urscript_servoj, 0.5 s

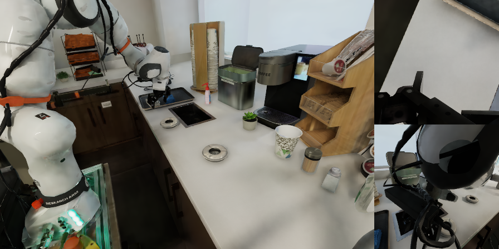R joints 38 20 3 -118 32 146 83, 451 444 64, -8 37 -92, 94 34 5, 88. Camera 202 -547 484, 34 80 -49, 90 -43 -9
servoj([0.6559, 0.3519, 0.0467, -2.0642, 0.5657, 2.5431, 1.4430])
rq_move(0)

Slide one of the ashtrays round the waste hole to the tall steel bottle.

servoj([0.6869, 0.1775, -0.0433, -2.2078, 0.2795, 2.4422, 1.5477])
